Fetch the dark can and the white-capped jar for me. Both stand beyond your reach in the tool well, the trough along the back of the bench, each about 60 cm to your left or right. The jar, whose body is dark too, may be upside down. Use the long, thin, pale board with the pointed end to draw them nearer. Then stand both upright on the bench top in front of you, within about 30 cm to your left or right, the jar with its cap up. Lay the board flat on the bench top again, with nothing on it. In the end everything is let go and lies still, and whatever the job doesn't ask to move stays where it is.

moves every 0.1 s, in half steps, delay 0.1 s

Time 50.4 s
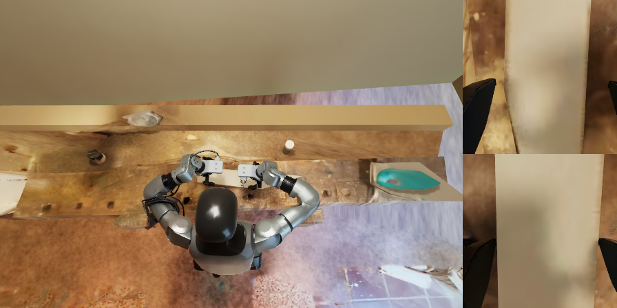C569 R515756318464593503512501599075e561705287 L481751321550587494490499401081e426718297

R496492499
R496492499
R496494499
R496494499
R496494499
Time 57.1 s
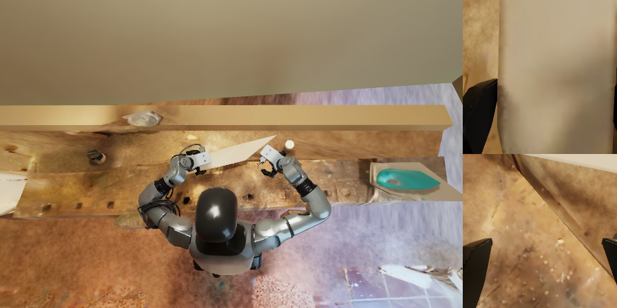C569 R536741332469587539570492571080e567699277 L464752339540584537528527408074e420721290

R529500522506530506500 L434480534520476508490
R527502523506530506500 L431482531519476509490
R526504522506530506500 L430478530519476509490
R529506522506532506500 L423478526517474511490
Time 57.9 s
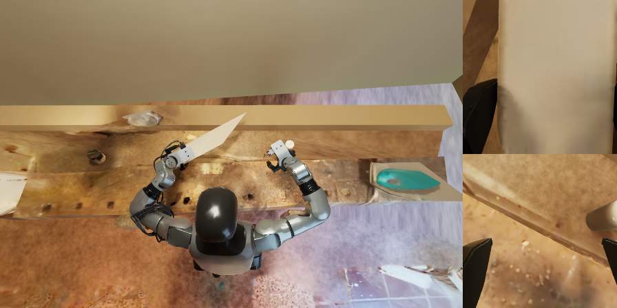C569 R545744339482582554590492542080e567703277 L440748346517579559547546425074e414719281

R525504523507530507500 L414474512516476515490
R529504522509532505500 L411474509516476515490
R527504521509532505500 L410474505515476517490
R527504523509530505500 L411476501515478517490
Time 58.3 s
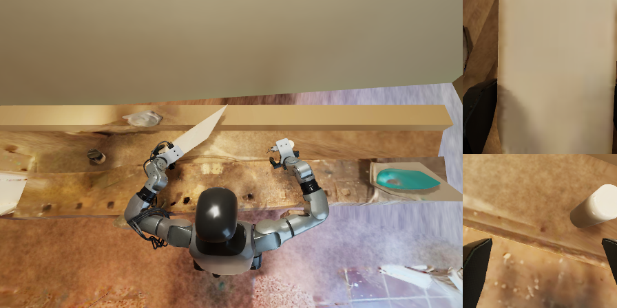C569 R550745343491580560597493524080e567706277 L426746346502576565553555435074e412717276

R527504523507530507500 L409472496513476518490
R529506522507530507500 L411472495513478518490
R529504522507532507500e493528507 L409468491513478518490
R527504521509532505500e492530509 L409470488512478520490
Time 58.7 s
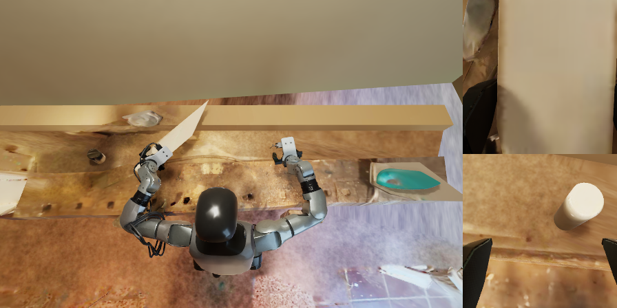C569 R555747347500577564600495506080e566709278 L411744344487572568555562444074e410715271

R530504521507532504500 L408466487513478521490
R523498514506520503500 L439470494510486515490
R522500515504520504500 L439470489509486517490
R523500516507524504500 L432470482508484518490
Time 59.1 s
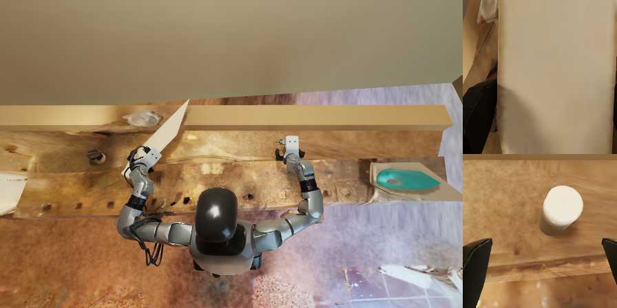C569 R559748349508575566600497491080e565713280 L400741341475568569555569452074e409714266

R527504521507530504500 L413474472505478521490
R519500515507520504500 L413466472506478522490
R510500507503510503500 L414468468503480523490
R503494503e494512503 L419472464503480523490
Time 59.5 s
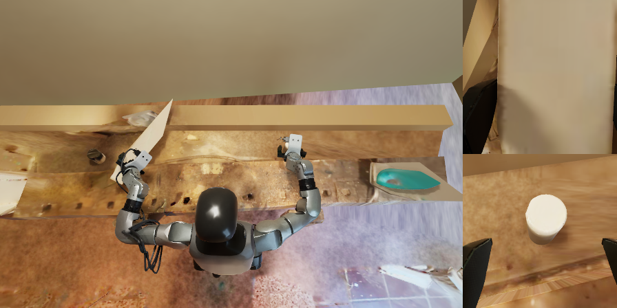C569 R562749352515573566598499479080e564715281 L386739335459564565553575460074e408714262

Re494512503 L420470462501480523490
L421470458501480523490
R508494500 L421470455498482523490
L424470452496482524490
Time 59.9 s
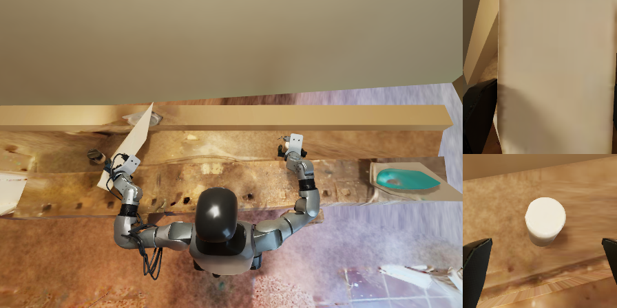C569 R562749352515573566598500478080e564716281 L375737329446560559549579464074e408714259

L427470449495482523490
L428470448492482523490
L451476464496488516490
L454474464493488516490
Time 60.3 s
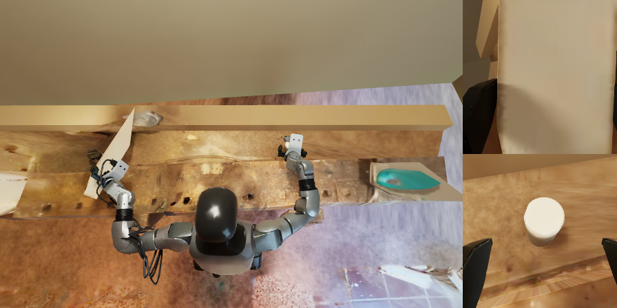C569 R562749352515573566598500478080e564716281 L363733320434555551544584467074e408713255

L449472455490486516490
L438466443486482520490
L439460442488482522490
L442458439486482520490
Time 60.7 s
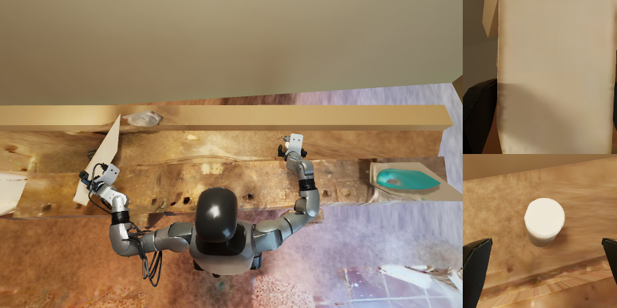C569 R562749352515573566598500478080e564716281 L355729313426552543539585466074e408712253

L443456438485484519490
L446454438483484517490
Re494510503 L449452438481484517490
Re494510503 L455454440482486516490
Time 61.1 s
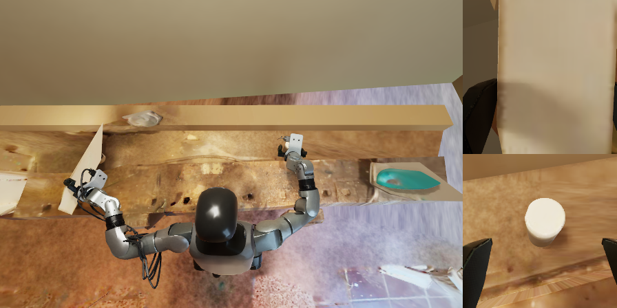C569 R562749352514573567598500479080e563716281 L345722301417547530534586461074e408710251

L467464460486490512490
R504498498 L474470467488492510490
L477476467487492507490
L478476468487492507490
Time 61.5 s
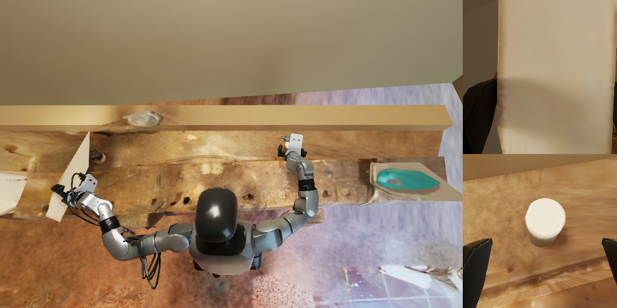C569 R562749352515573567598500478080e563717281 L340717295413544523532585458074e408708250

L481478474489494506490
L485482478490494507490
L487484482490496507490
L490488485492496506490
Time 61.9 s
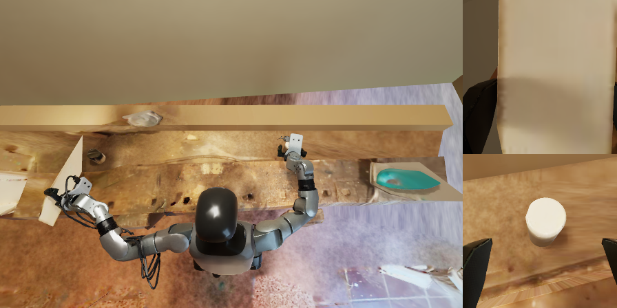C569 R562749352515573567598500478080e563717281 L338714291411542519530584456074e409707250

L488488483490496504490
L490488485492496503490
L490488485492496503490
L494492489492496503490
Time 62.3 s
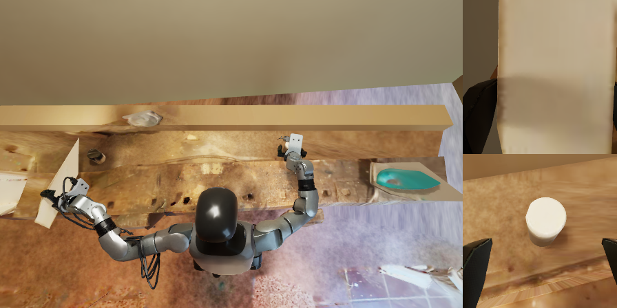C569 R562749352515573567598500478080e563717281 L336712289410541516530584454074e409706250

L496496493494498503490
L498498496494498503490
L497498494
L497498494
L497500494
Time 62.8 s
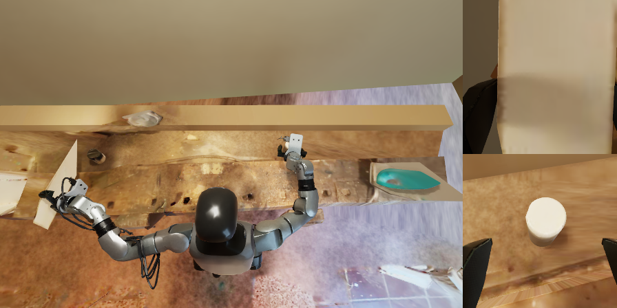C569 R562749352515573567598500478080e563717281 L336712288410541515530583454074e409706250

L497500497
hold
hold
hold
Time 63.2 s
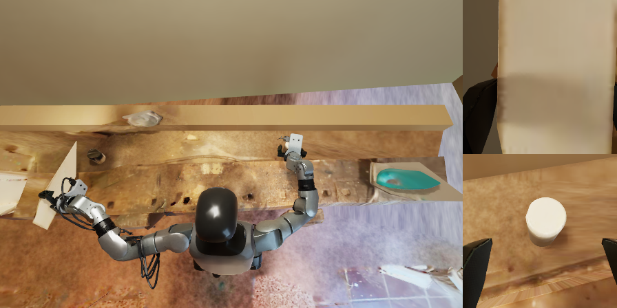C569 R562749352515573567598500479080e563717281 L335712288410541514530583453074e408705250

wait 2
L500502506490500496490
L500504508481500493490
L500510511476498491490
L500512506474496489490
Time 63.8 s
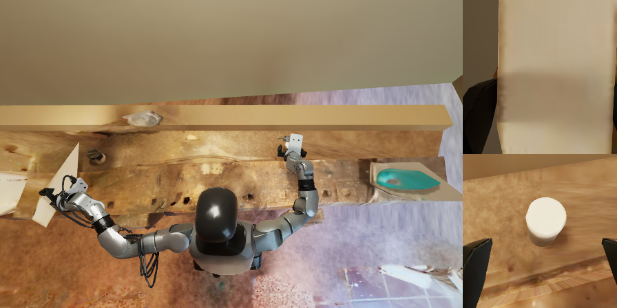C569 R562749352515573567598500479080e563717281 L335711290410543511531578445074e408703253

L506512511474496489490
L510510512476498491490
L520506519483500492490
L527502523486502492490
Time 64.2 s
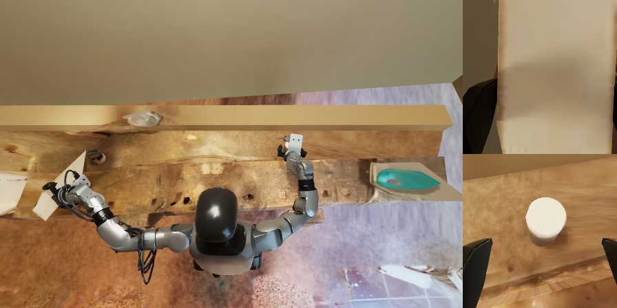C569 R562749352515573567598500478080e563717281 L337712293412548503535568435074e409701257

L536498529489508495490
L539492534493514496490
L540492533496518496490
L540490533496520496490
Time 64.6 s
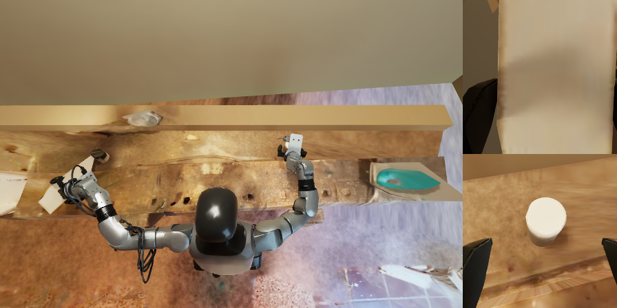C569 R562749352515573567598500478080e563717281 L343712298414550505532563429074e409700258

L540492530496520496490
L542494529497520497490
L544500520500520497490
L546502513504520498490
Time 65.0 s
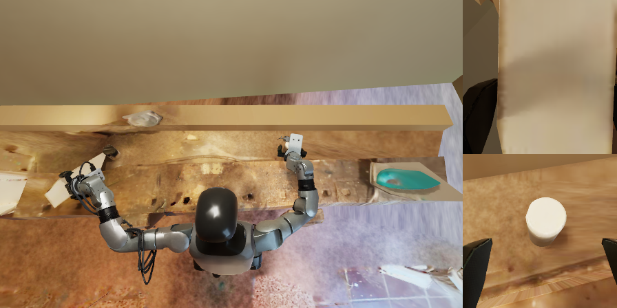C569 R562749352515573567598500478080e563717281 L350711302416552514525560424074e409701255

L547504509504520498490
L547502509506522500490
L546500510504522498490
L546498510504522498490
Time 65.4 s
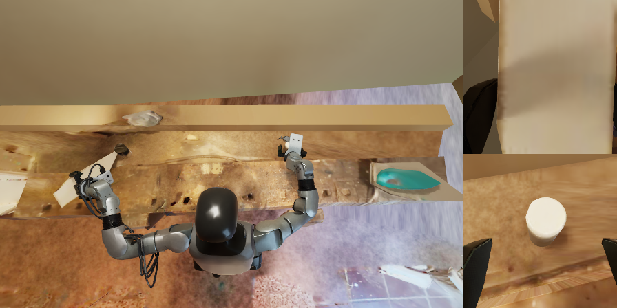C569 R562749352515573567598500478080e563717281 L357712303418552524516562423074e409704250

L547496512501522499490
L547498509501520499490
L548496513500520497490
L548494513500520497490e505494483
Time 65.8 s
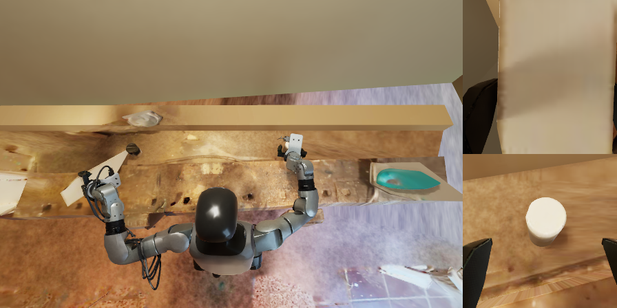C569 R562749352515573567598500478080e563717281 L363712304421552533508562422074e409706247

L546492513497520497490e504490484
L541492512499518499490
L536488512501516499490
L528494505500512497490
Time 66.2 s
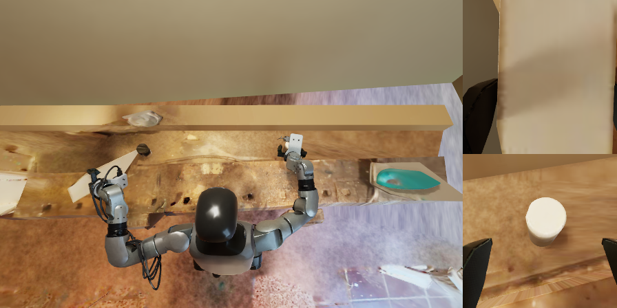C569 R562749352515573567598500478080e563717281 L371710307425552541498560420074e409705245

L523494505498508496490
L520496502497508497490
L518496504497508497490e503486494
L520496505499508499490e504484493
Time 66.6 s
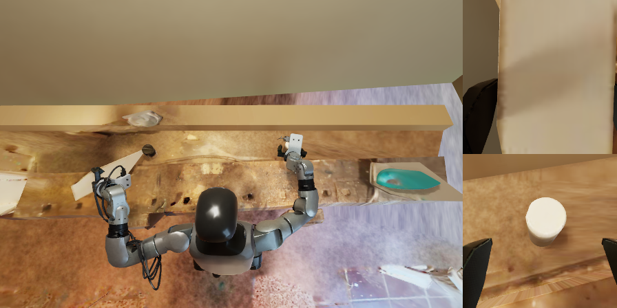C569 R562749352515573567598500478080e563717281 L374710308427553543495559419074e410705245

L520494505500506497490
L516492507504504498490
L507496501
hold
